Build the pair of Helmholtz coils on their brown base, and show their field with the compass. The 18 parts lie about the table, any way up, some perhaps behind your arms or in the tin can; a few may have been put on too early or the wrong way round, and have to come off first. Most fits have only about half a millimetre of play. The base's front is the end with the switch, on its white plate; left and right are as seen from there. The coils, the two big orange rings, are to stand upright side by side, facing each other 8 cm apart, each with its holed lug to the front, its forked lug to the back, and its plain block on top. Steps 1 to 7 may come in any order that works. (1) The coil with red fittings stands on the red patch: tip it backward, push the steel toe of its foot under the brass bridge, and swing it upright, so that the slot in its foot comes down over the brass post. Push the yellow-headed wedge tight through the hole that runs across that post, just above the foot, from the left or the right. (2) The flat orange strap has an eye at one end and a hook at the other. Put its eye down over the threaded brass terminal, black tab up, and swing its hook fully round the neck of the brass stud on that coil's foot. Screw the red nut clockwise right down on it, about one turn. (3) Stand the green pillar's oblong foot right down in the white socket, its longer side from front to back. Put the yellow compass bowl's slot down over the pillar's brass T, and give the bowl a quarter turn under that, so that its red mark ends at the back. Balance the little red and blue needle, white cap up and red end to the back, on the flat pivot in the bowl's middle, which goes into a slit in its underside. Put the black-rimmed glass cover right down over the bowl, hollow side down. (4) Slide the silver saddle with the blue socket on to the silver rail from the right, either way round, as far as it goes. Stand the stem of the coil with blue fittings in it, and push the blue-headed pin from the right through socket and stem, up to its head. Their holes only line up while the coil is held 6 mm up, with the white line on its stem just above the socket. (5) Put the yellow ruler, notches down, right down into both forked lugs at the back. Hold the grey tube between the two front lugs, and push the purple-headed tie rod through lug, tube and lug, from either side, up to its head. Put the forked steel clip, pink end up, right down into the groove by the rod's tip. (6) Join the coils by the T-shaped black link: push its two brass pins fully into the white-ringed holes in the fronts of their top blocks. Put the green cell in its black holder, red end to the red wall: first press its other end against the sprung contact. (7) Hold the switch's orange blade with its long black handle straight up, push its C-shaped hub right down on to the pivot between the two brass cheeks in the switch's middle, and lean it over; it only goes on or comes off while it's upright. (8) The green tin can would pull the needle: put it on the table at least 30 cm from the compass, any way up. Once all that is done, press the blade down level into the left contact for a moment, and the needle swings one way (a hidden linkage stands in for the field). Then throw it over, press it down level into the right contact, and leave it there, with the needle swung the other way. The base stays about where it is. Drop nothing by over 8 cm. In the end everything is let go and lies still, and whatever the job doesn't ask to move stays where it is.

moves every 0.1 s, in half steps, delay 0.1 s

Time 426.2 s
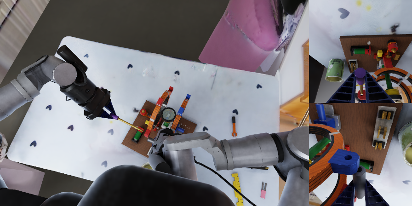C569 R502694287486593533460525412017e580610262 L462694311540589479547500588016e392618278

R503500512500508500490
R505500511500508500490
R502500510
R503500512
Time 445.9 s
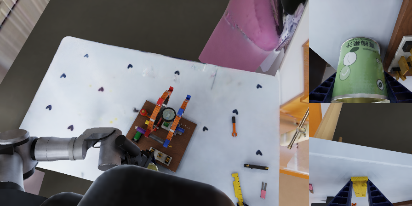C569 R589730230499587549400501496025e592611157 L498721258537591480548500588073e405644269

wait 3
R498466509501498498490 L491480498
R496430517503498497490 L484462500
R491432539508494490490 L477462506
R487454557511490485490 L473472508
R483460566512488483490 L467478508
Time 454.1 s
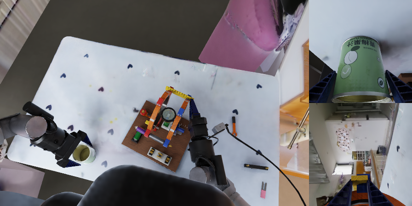C569 R540690328497499600500600501025e578656210 L429721277537591480548500588085e375610257

R498512500
R498514500500502502490
R500510498
R500510498
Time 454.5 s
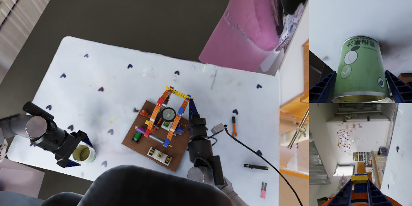C569 R540691329498498600499600502025e577656211 L429721277537591480548500588085e375610257

R500508498
R500508498
R500508498
R500508498
R499508496
R500508498
R500500500
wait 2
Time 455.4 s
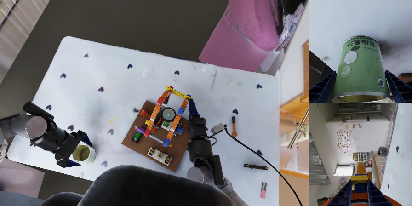C569 R540691329498499600499600501025e577656211 L429721277537591480548500588085e375610257

hold
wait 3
R500502500502500500514
R500500500502500500514
R500500500500500500512
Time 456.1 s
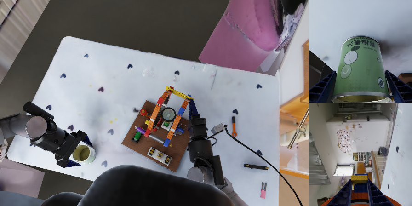C569 R540692328498499600499600501036e577656211 L429721277537591480548500588085e375610257

R499494502
R500494502
R500494502
R500494502
R501496479 L493472504
R501496454 L483444508
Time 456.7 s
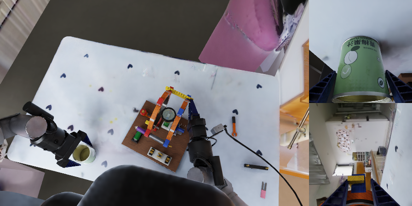C569 R540692327498499600499600501038e578655209 L429719277538590479548500588085e374607257

R502500446497492503500 L481430515
R501498452493486504500 L485430514
R502494475496490501500 L492458508
R499496486491486504500 L509466512507512494460
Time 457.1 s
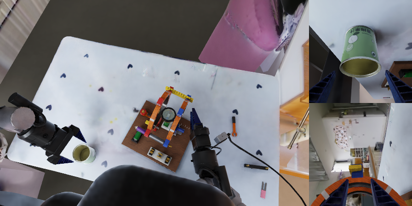C569 R541693318492503600498600497038e585651204 L426707280537591480548500588085e373597257

R502496489485478506500 L527458518511522487460
R507494488484476504500 L538456530515526484462
R505496486482476504500 L545462533514530482481
R508500484480478503500 L551466531516530482492
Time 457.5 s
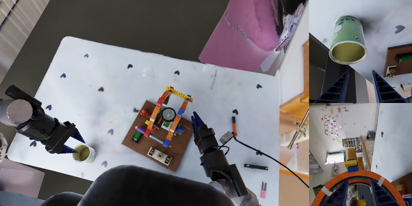C569 R542694314476516596496598483038e594642204 L433699283543588480563487577034e373596258

R513500485478478501500 L549466534518528481500
R514504480475480500500 L551466531516530482500
R518504479477482497500 L549466534516530482500
R519506477475486498500 L547466534518530481500
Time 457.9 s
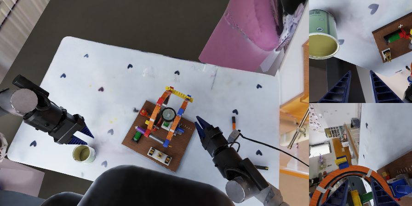C569 R545697309463533587499593464038e604630206 L443692289550584479575470559033e375600261

R525510477474486494500 L547466532516530482500
R527510475474490494500 L548466530516530482500
R531512476473492492500 L548466530516528482500
R530512472471494492500 L547466524516528482500
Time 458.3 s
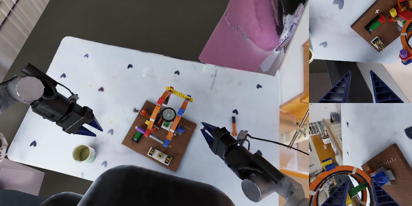C569 R552701302459553574506583445038e609617210 L453685294557579477580454538033e378606265

R537512475473494490500 L546466522518530481500
R537514473473496490500 L545464518516530482500
R543514471472498486500 L545464516516528482500
R543514471472502486500e504450524 L544466514516528482500
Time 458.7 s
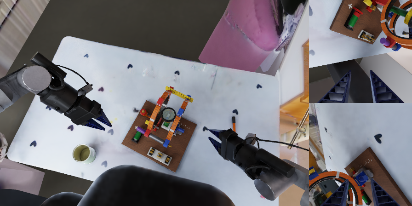C569 R560705295463571560513568428038e611605216 L462678297561574473579440514033e382611269

R543512473474504488500 L544466510516530482500e525530521
R545512473474504488500 L543466506516530482500
R549512472474506486500 L542464504518528481500
R550510476476508485500 L540466503516528482500
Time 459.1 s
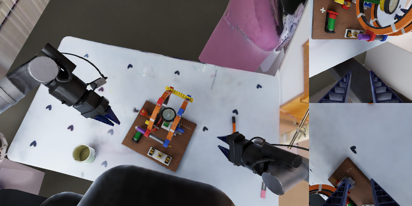C569 R570709288473585545515550415038e612598219 L471672298564569467571430490033e387616274

R552508475477510483500 L541466499516530482500
R552506475479512482500 L540466495516530482500
R550504476479512482500 L539464493516530482500
R548504478481512482500 L539464491516530482500
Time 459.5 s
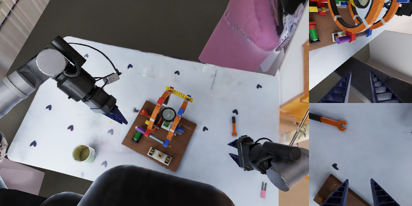C569 R582712280488595530512532406038e612595219 L479665296565565461556424468033e392618278

R549502480483514481500 L538464487516530482500
R548502478484516483500 L538466485516530482500
R548500476484516483500 L538466485516530482500
R550498476483516481500 L538464485516530482500
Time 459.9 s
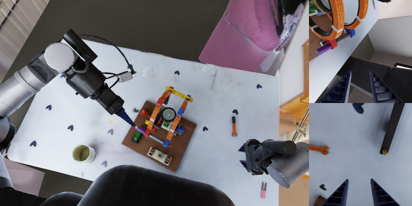C569 R593713274503598517504517402038e611594221 L487658293564561453537423448033e398620283

R544498479485516481500 L536466485514528482500
R525498492493508487500 L523478493509516487500
R521496493494508491500 L519482493508514490500
R525496492493510489500 L521482493510516489500
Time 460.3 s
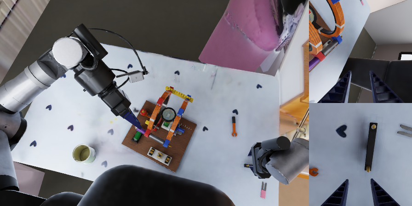C569 R600713269515599507496508400038e611595222 L492653290562559449521424438033e404620286

R525496494493510489500e500510502 L521480493508516490500
R516496496496506493500e500510500 L515486494506512492500
R514498497497506495500 L513490495505510495500
R512498497497504495500 L509492496505510495500
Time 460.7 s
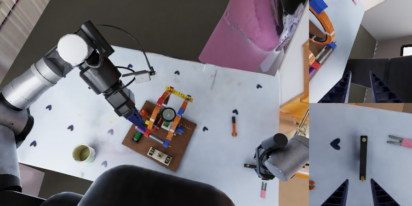C569 R605713266521598501491503400038e611596222 L496650289561558446510427433033e407620288

R508498500499504496500 L508492498505508495500
R507498503499504496500 L508492498503506497500
R509498502 L510492498503506497500
R509498502499502496500 L508494498505506495500e504486507
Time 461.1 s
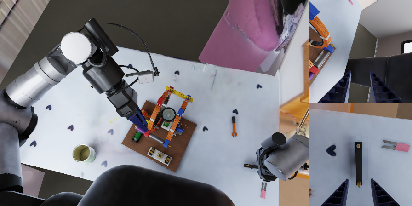C569 R607713265524597498488501401038e611596223 L498648288560558444505428431033e409620289

R509498502499504496500 L506496499503506497500e499484506
R501498506
R498496509
R498498509
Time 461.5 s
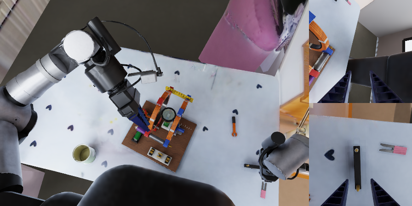C569 R608713264526597496486500401038e611596223 L498648288559558444502429429033e410618290

R496498509
R496498509
R496498507
R497498507
R498498509
R498498509
R498498509
R498498509
R498498509
R498498509
R496498507
R496498507
R497498507
R499498506
R499498506
R497498507
R497498507
R499500504
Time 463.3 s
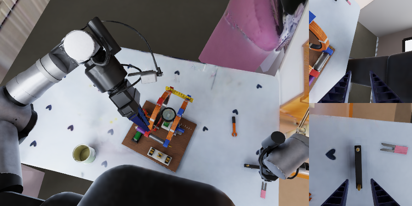C569 R608713265526597497486501401038e610597224 L498648288559558443502429429033e410618290

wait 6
R502520501
R504538501
R506536492
R508530492
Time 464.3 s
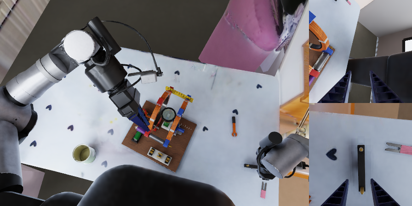C569 R608718266526597498486501401038e610599225 L498648288559558443502429429033e410618290

R507528496
R505526495
R505520495
R503512493
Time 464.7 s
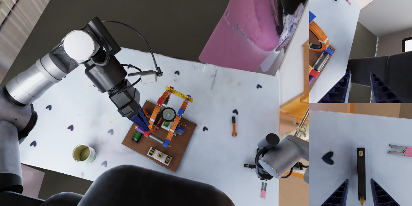C569 R609722266526597498486502401038e609602227 L498648288559558443502429429033e410618290

R503510493
R503512495
R503514495
R503514495
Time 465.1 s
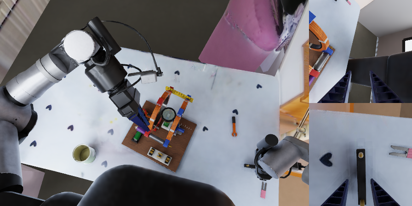C569 R610724266526597498486501401038e609604227 L498648288559558443502429429033e410618290

R503514495
R503510493
R503506493498498499463
R501502496498498499463
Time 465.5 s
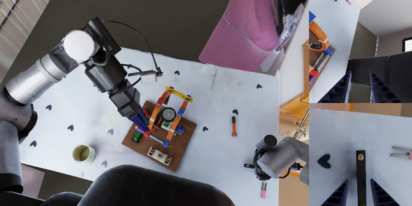C569 R610726266526597498486501401025e609605227 L498648288559558443502429429033e410618290

R501502496500500500476
R501500498500500500488
R501500496500500500488
R501502496498500500488
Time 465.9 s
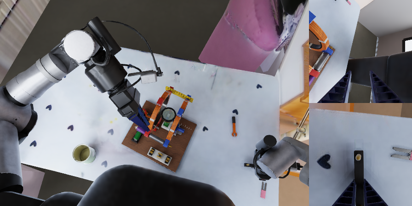C569 R610726266526597498487501401014e609605228 L498648288559558443502429429033e410618290

R501502496
R501500496
hold
hold
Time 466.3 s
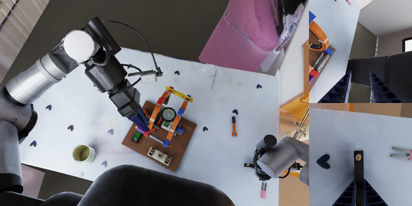C569 R610726265526597497487501401014e609603227 L498648288559558443502429429033e410618290

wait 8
R495472503500498502490
R491442506
R491444514503496503490
R469458524505490511490
R454460531504484516490
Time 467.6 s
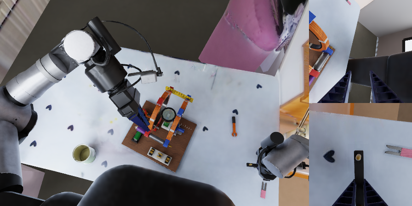C569 R607717265522597498490500400014e610598225 L498648288559558443502429429033e410618290

R448456541504482518490
R448458541505482519490
R448460539505482519490 Le494488501
R450462539506484517490 Le492488502
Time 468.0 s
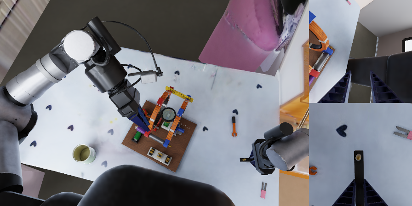C569 R596709272509600502503502400014e610595225 L499648287559557443501429430033e410618290

R450462539506484517490
R446462540505482519490
R450462541504484518490
R450462539504484518490
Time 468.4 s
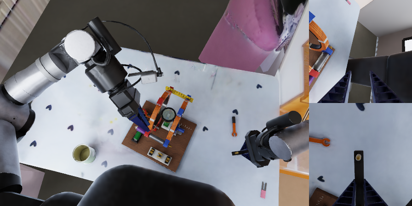C569 R586701279495600504515505401014e610593226 L498648288559558443502429429033e409617290

R447460535505482519490
R451462534507482519490
R448462531507482519490
R443460528505482519490
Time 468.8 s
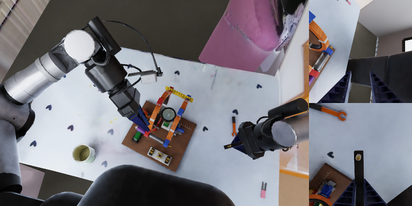C569 R575694284480598505527511404014e609593228 L498648288559558443502429429033e409617290

R447462527504484518490
R446462525504484518490e495514514
R441460520505482519490e495516514
R444464517505484519490
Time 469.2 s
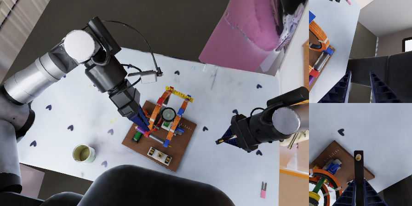C569 R563686288467594504538517409014e608595231 L498648288559558443502429429033e409616290

R446466513504484518490 Le494490501
R441464510503482520490 Le494490501
R443464510502482518490
R445462509504484518490
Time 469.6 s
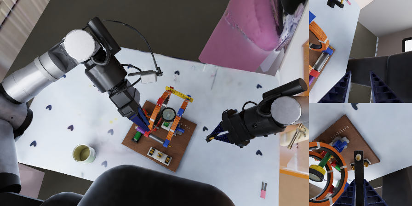C569 R552680289454589500546524414014e607597234 L498648288559558443502429429033e409615290

R437458505505482519490
R441462504505482519490
R441462502505484519490
R440462498505484519490
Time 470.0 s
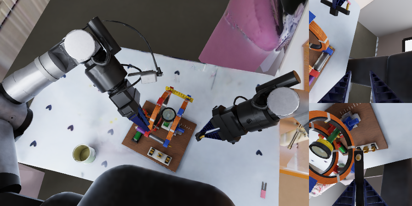C569 R540672290443582496552533421014e605599237 L498648288559558443502429429033e409615290

R439464494504482518490
R438464490504482518490
R436460491505482519490
R437460492505482519490e484524520
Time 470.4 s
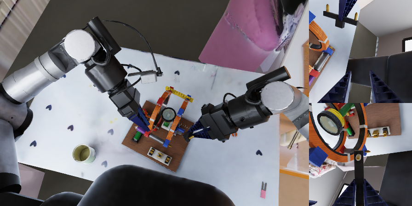C569 R527665287433574490557542429014e603601241 L498648288559558443502429429033e409615290

R437462492503482520490e481528523
R440464492502484518490
R449468494504486516490
R462476497503488512490
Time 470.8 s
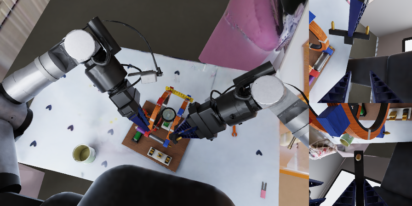C569 R516658285426565483559550437014e600605244 L498648288559558443502429429033e409615290

R471480499502492510490
R473480500502494510490
R475482500502494508490
R481486498501494506490
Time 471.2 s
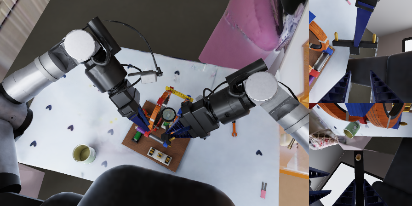C569 R510655284424561480559554441014e598606247 L498648288559558443502429429033e409615290

R485488499503496505490
R486490501503496503490
R485490499501496504490
R488490501
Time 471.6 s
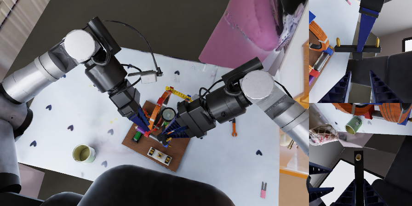C569 R508654284423559478560556443014e596607248 L498648288559558443502429429033e409615290

R488490501501498504490
R488490501
R492494502
R497496503
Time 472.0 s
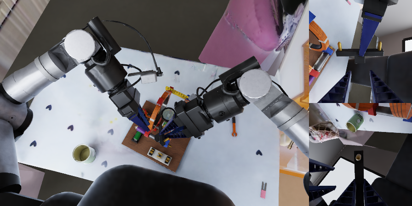C569 R506653283422558477559557443014e596607249 L498648288559558443502429429033e409615290

R497496503
R499496502
R499496502
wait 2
L511514487
L522524478
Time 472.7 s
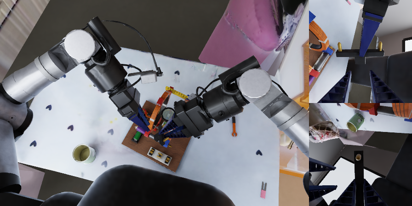C569 R506652284422558477559557444014e596607249 L499648287559558444502429429033e409616290

L519526475
L516520482
L515516484
L511514485
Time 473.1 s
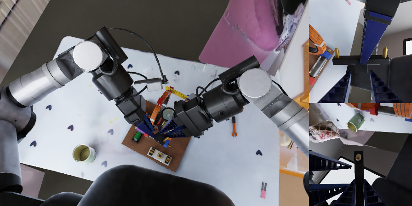C569 R506652284422558477559558444014e596607249 L503653283559558444502429429033e410618290

L506510490
L506508492
L506508492
L506508490
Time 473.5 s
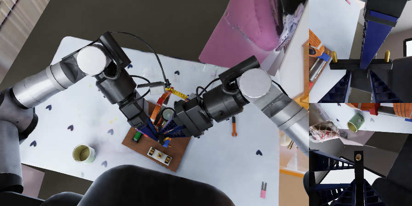C569 R506652284422558477559558444014e596607249 L505654282559558444502429429033e411619290

L506508490
L508508492
L504508493
L501504496500500500466
